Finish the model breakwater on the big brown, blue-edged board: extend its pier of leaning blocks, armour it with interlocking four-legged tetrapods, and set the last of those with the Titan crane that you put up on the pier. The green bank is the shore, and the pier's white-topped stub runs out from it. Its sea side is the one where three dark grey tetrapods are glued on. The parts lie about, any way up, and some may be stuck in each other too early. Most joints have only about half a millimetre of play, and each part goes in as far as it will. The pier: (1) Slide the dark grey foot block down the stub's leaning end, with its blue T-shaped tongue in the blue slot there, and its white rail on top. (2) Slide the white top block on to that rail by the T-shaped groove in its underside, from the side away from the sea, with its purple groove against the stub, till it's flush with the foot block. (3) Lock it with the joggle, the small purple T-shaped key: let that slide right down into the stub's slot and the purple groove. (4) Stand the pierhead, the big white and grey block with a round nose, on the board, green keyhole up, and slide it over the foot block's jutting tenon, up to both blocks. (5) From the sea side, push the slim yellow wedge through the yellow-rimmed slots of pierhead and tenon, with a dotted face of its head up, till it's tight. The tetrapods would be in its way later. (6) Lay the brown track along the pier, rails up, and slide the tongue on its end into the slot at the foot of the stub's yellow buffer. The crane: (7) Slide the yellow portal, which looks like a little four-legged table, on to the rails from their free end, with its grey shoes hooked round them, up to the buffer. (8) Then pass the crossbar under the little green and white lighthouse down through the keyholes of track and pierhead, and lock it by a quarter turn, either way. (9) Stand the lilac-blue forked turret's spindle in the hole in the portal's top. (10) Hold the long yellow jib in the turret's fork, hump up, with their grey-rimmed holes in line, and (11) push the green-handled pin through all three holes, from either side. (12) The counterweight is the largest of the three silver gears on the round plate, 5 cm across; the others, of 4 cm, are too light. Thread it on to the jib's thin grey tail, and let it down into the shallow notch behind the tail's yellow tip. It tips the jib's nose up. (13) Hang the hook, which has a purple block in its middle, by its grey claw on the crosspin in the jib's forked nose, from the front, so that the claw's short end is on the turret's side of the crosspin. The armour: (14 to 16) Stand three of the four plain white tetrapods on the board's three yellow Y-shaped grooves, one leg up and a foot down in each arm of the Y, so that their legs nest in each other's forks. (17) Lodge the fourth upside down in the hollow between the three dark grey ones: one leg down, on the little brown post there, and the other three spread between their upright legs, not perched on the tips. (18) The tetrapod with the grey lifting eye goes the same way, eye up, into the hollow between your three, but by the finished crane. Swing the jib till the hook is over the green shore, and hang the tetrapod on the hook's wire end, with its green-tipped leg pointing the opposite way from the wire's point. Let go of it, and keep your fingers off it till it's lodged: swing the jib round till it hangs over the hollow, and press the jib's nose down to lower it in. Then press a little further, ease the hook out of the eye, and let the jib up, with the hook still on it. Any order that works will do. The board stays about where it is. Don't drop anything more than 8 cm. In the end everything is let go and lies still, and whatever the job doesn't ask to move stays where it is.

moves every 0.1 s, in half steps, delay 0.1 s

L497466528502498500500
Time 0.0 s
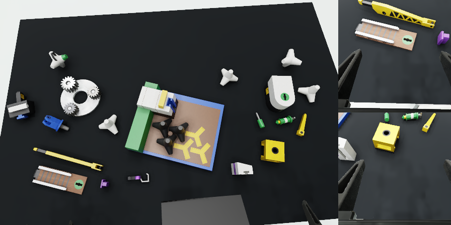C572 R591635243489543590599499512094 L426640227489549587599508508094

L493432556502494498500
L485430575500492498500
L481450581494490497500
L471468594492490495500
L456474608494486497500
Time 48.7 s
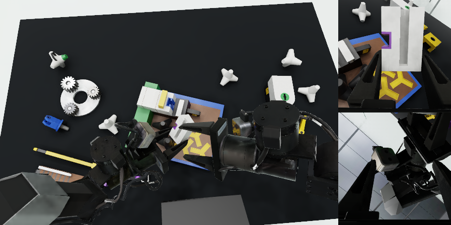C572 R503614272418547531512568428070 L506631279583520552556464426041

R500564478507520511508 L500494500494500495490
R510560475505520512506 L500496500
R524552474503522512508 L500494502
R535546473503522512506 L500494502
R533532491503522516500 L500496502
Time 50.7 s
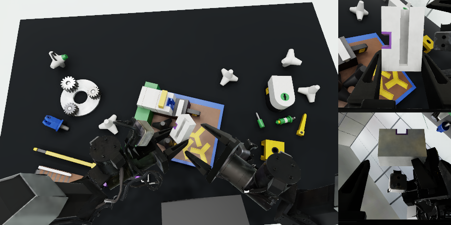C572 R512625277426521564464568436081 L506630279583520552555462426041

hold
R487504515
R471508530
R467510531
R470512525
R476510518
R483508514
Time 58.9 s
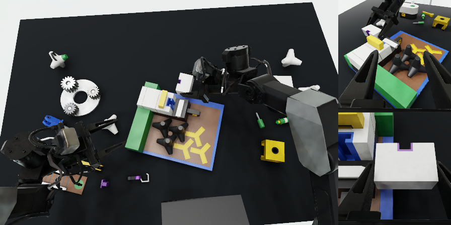C572 R507655325416551520524500597064 L468626281589510544544503410053

R497496492
R498492496
R500492500
R500492502
R502494502
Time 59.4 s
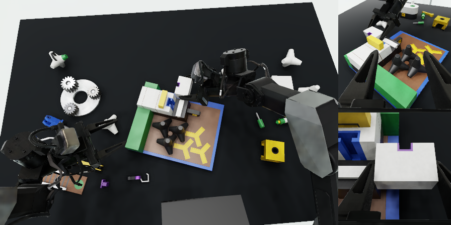C572 R507655324416551520524500597064 L468626281589510544544503410053

R502494502
R502494502
R502494502
R502494502
R502494502
R500494502
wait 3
R500500498498498500490
R498500496
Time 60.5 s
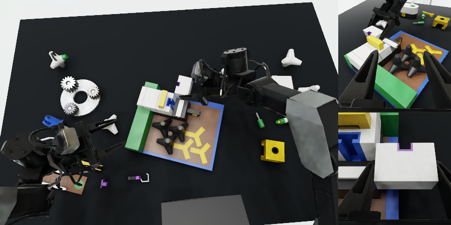C572 R507655324416551520524501597064 L468626281589510544544503410053

R498500496
R497502494
R497502494
R497502492
R497500490
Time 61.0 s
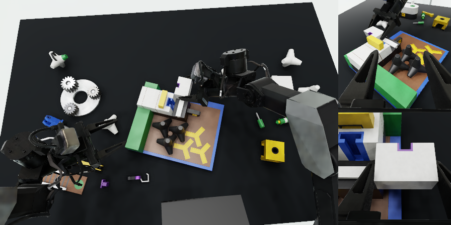C572 R506655323416551520523501597064 L468626281589510544544503410053

R497500488
R495500486
R495500486
R495500486
R497500486
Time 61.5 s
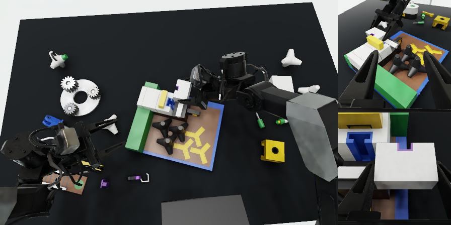C572 R506655320416550520523501597064 L468626281589510544544503410053

R497500484
R497500486
R497500484
R497500484
R497500486
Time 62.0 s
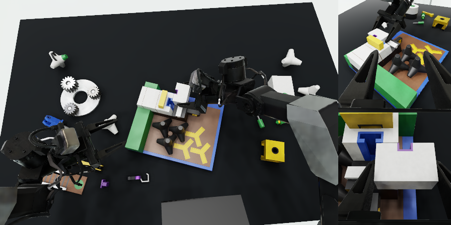C572 R505655316416550520523501597064 L468626281589510544544503410053

R495500486
R495500484
R495500484
R497500486
R497500486
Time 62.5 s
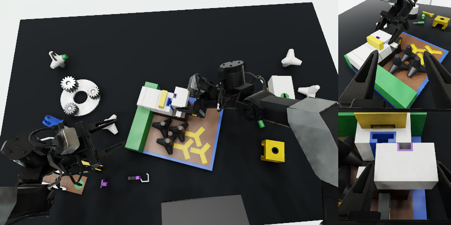C572 R504655314416550520523501597064 L468626281589510544544503410053

R497500486
R497500484
R497500484
R497500486
R497500486
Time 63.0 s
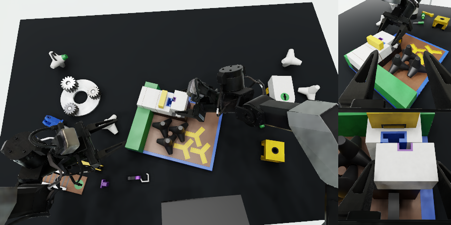C572 R503655310416550520523501597064 L468626281589510544544503410053

R497500486
R495500484
R497500486
R497500488
R497500488
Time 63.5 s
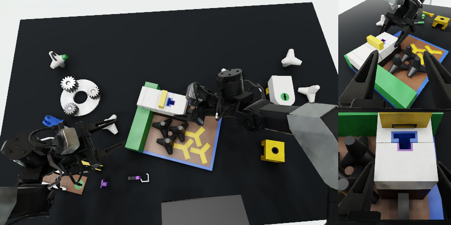C572 R503655308416551520524500597064 L468626281589510544544503410053

R497500488
R495500484
R500500500500500500490
hold
hold
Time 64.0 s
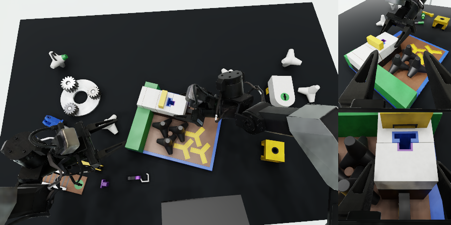C572 R503655308417551522525499597064 L468626281589510544544503410053

hold
hold
R502504498500500500527
R502504500500502500527
R502504502500502500522
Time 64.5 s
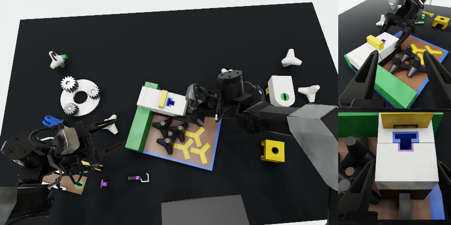C572 R503655308416550521525500597085 L468626281589510544544503410053

R502504502500500498505
R502504502
hold
R523484494
R546466484
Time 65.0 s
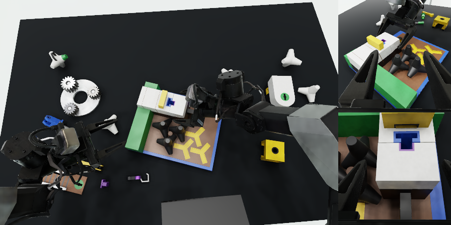C572 R504654306416551520523501597089 L468626281589510544544503410053

R501442462500500500493
R447428445502498500493
R405438415502490502483
R402462411500490500486
R406488405500492498480
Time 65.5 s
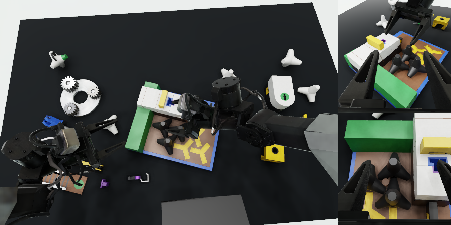C572 R490641289415551517520500598068 L468626281589510544544503410053

R407504399500492500486
R414524388500492500480
R420534380498492498486
R429554377498492496480
R434568382500492498486
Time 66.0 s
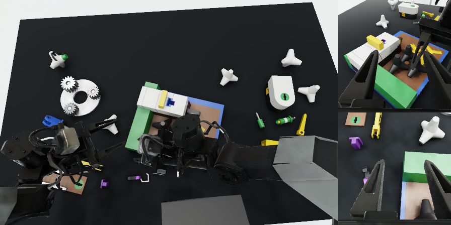C572 R471642266413548513515499599039 L468626281589510544544503410053

R451582393498494496491
R465588402499494494500
R468574437500496496500
R463560463
R469544485
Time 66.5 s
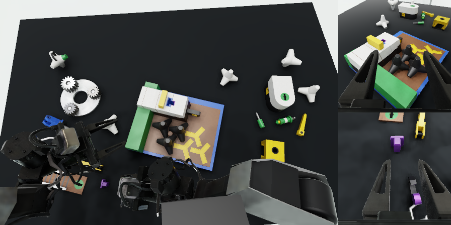C572 R461657248413549510511500599030 L468626281589510544544503410053

R476528496
R486516497
R494508497
R498506498
R500506500
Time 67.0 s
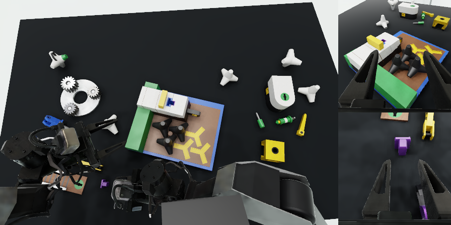C572 R458660247413549510511499599030 L468626281589510544544503410053

R500506500
R500506500
R500506500
R500506500
R500506500
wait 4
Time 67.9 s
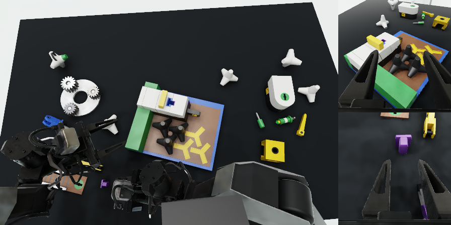C572 R457660248414549510512499599030 L468626281589510544544503410053

hold
R482506502
R463514505
R462522503
R466526499
R476522498
R482516498
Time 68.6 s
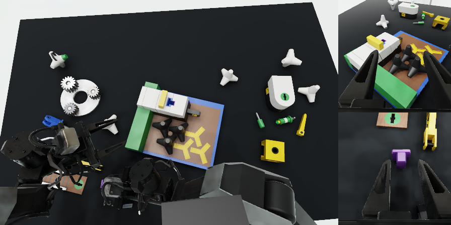C572 R450663249413549511512499599030 L468626281589510544544503410053

R490510497
R496506498
R500502498500498500470
R500500498500498500470
R500500500500500500485
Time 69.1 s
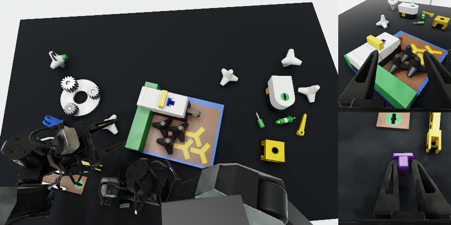C572 R449665249414549511512499599012 L468626281589510544544503410053

R500500500500500500490
R500500500500500500490
R500500500500500500490
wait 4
R502466500
R502432502
R521394512500500500490
R540366528502502502490
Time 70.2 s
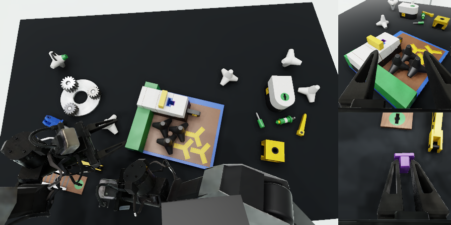C572 R451658247415553509510500599012 L468626281589510544544503410053

R553398579501504492490
R557436620499504484490
R565472642498506480490
R574488639496506478490
R582484620494506479490
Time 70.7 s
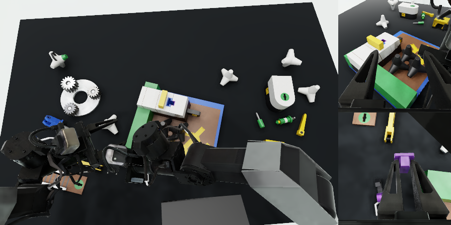C572 R466646271425566508512501599012 L468626281589510544544503410053

R590480613494506481490
R604476598492504481490
R613470588490506481490
R611464584495508488490
R605460586501512494490
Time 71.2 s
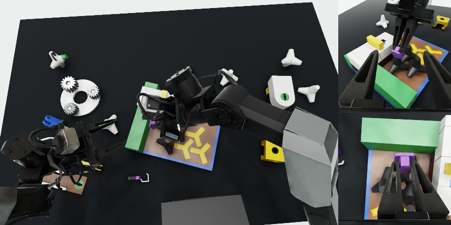C572 R491642294438578505517507598012 L468626281589510544544503410053

R553468583511514509490
R499470580526514522490
R482496547520508518490
R492518517509502507490
R500522502
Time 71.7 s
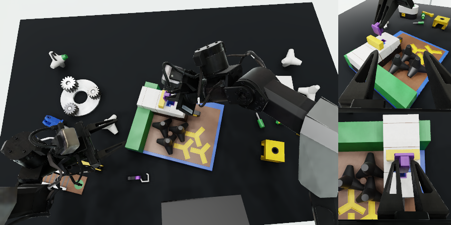C572 R495640309432571520525497597012 L468626281589510544544503410053

R504516502
R504506500
R504498500
R502496500
R502496500
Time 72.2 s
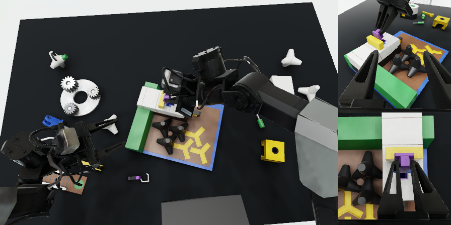C572 R495642309432571520526497597012 L468626281589510544544503410053

R502494500
R502494500
R502496500
R502496500
R502494500
R502494500
R502494500
R502496500
R502496500
R502494500
R502496500
R502494500
R502494500
R502496500
R502494500
R502494500
R502494500
R502494502
R502496500
R502496500
R502496500
R502496502
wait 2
R502504500500500502490
R504510502498500502490
R506510501
R506512501498498500490
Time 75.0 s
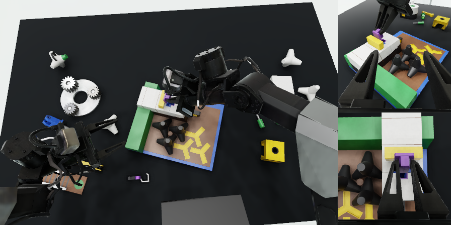C572 R496642310431570520526498597012 L468626281589510544544503410053

R504512498
R504510500
R502506500
hold
hold
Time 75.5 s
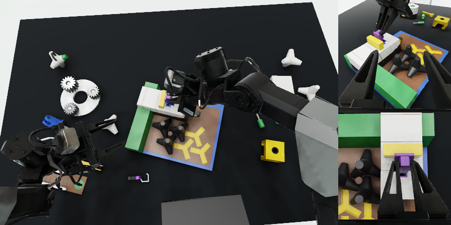C572 R497644310431570519525498597012 L468626281589510544544503410053

R500504498
R500504498
hold
hold
R500506500496500502490
R500508498494502501490
R500510500
R500504500
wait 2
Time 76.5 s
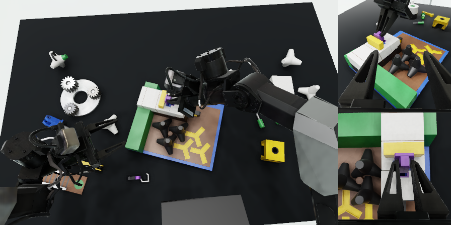C572 R496645310430570518525500597012 L468626281589510544544503410053

hold
R500504500
R500506500
R502506498
R502508498
R502510498
R504510500
R504514498
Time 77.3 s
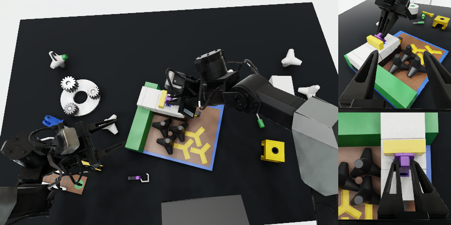C572 R497646309430570518525501597012 L468626281589510544544503410053

R504518498
R502514498
R504512498
R504514498
R502512498
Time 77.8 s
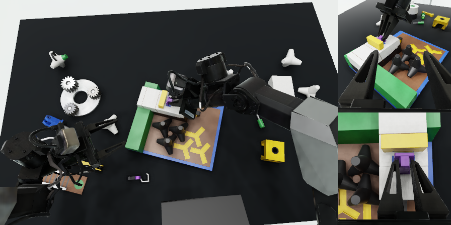C572 R498650309431570518526501597012 L468626281589510544544503410053

R502510498
R502512498
R502510500
R500500500
hold
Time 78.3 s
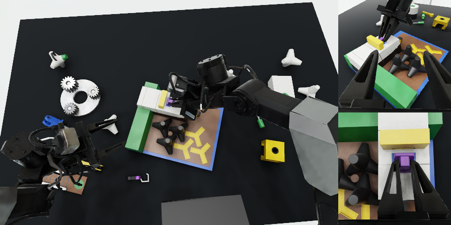C572 R498650309430569518525501597012 L468626281589510544544503410053

hold
hold
hold
R500502500500500500514
R500502502500500500509
R500502500500500500505
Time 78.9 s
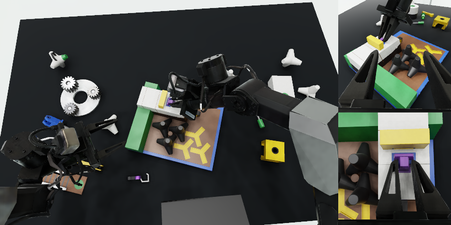C572 R498650309430569517525501597020 L468626281589510544544503410053

hold
hold
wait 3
R508488497
R516474495
R527470494
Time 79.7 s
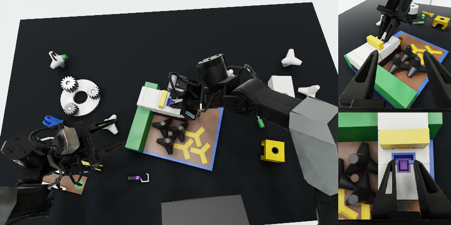C572 R499650308431570517525502597020 L468626281589510544544503410053

R534466497
R524476498
R510482501
R502490502
R500494500
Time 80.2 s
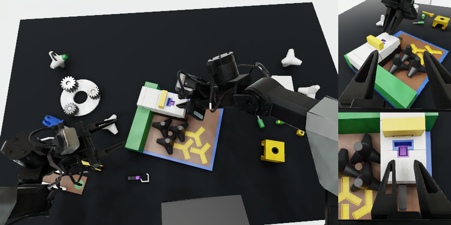C572 R503647308431570517526501597020 L468626281589510544544503410053

R500494500
R500494500
R500492502
R500492502
R500494502
R500494502
R500494500
R500494502
R500492502
R500492502
R500494502
R500494502
R500494502
R500494502
R500494500
R500494500
R500494502
R500492502
R500492502
R500494502
R500494502
R529496513498512498500
R558500523495522493500
R597494535491536491508
R617484539491544489508
R629476534493548489518
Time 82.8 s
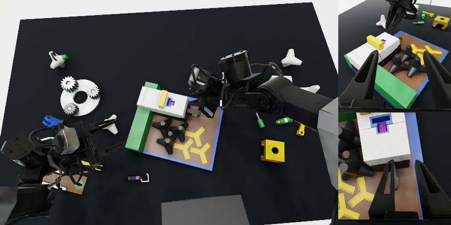C572 R519649313441576526546506588026 L468626281589510544544503410053

R632470526493550489515
R637472516493552489522
R637474512495554491515
R638484506495558491521
R638490504497560490515
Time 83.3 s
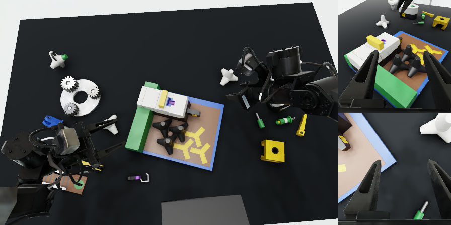C572 R556646318468584543586506551064 L468626281589510544544503410053

R635496496497562490521
R635498492499562492514
R618496487501554492508
R604496483503548492500
R565508494502532496500
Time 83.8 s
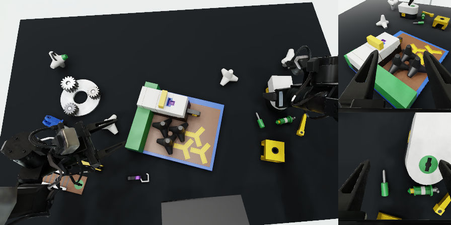C572 R584648316495587550600501508082 L468626281589510544544503410053

R539520508502518498500
R515524513502508500500
R507526509
R502516504
R502506502
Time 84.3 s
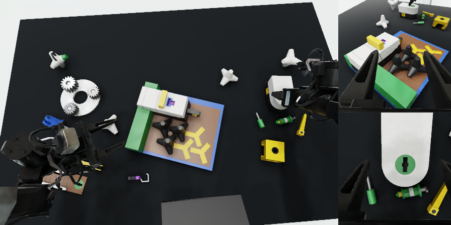C572 R589652318500586551600500500082 L468626281589510544544503410053

hold
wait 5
R501516510498500500500
R504534518
R502542520
R500540518
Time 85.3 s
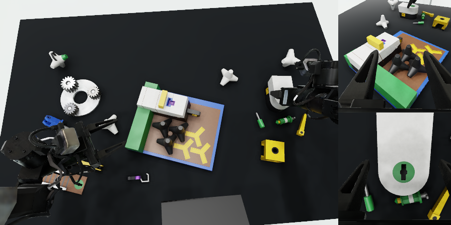C572 R590657320501586551600499499082 L468626281589510544544503410053

R499528514
R499520512
R499510506
R500502504
R498498502500500500460
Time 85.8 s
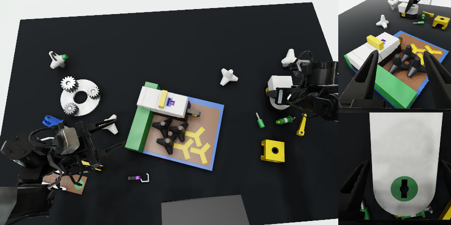C572 R590661322501587550600499499082 L468626281589510544544503410053

R498498502500500500460
R498498502500500500460
R500498502500500500460
R498498502500500498460
R498498502500500498460
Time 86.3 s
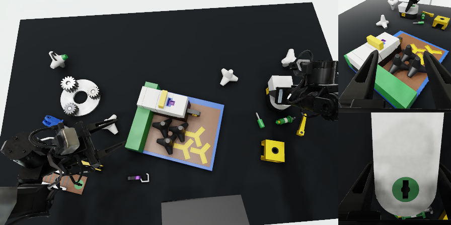C572 R589661323501587550600500499064 L468626281589510544544503410053

R500498502
hold
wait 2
R500492502
R500488500
R500486502
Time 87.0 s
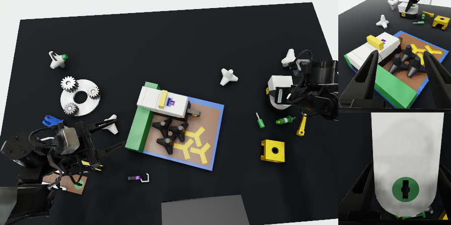C572 R589661323501587549600499499064 L468626281589510544544503410053

R500482502
R500478502
R498478504
R497472506
R497468508506498503490
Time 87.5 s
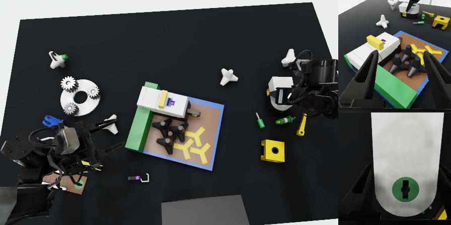C572 R590660321502588547600499499064 L468626281589510544544503410053

R500500500500500500490
R500500500
hold
R498494502
R498494502
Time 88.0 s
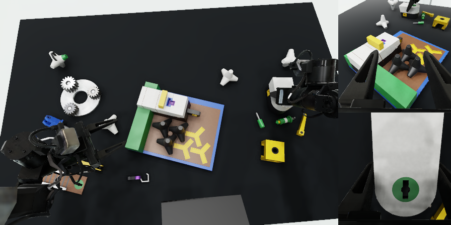C572 R590660321502589546600498499064 L468626281589510544544503410053

R497464508504498502490
R495434514508496503490
R449432509508468503490
R409438504508442503490
R379462485502426504490
R374476473498420504490
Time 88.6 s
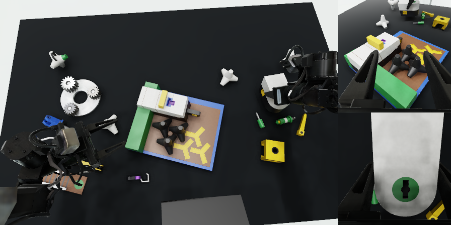C572 R573653317484591540592498540064 L468626281589510544544503410053

R377478465499420506490
R377478461503420508490
R382476451505422509490
R384472447505422510490
R402474451507432513490
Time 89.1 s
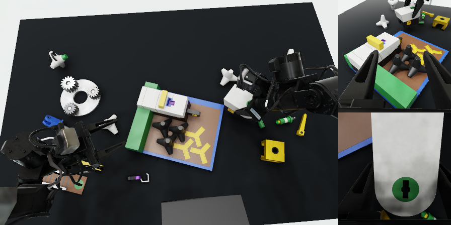C572 R548651306462590520549501587064 L468626281589510544544503410053

R417480458507444515490
R448502475505468509490
R465518491503486506490
R482520498504494504490
R488514497
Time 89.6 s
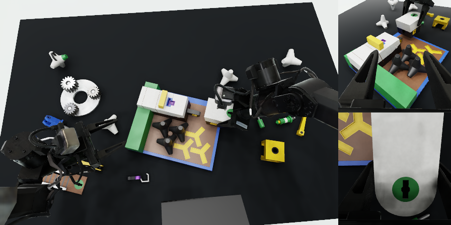C572 R536654300453588511525501597064 L468626281589510544544503410053

R490500499
R492490501504498504490
R492486503504498504490
R492484501504498504490
R492484501504498504490
R492484503504498504490
R492484503504498504490
R492484503503498506490
